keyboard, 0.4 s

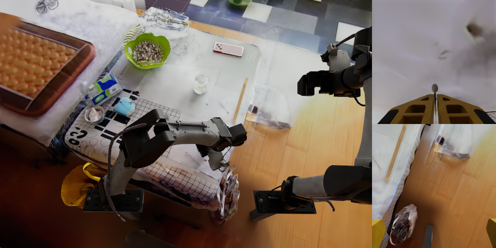R 407 529 428, 0 89 46, 100 1 -2, 94. L 78 818 375, -14 91 38, -90 4 -43, 1. Camera 849, 0 87 50, 100 0 0

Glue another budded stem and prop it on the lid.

L> r1 s1 x1
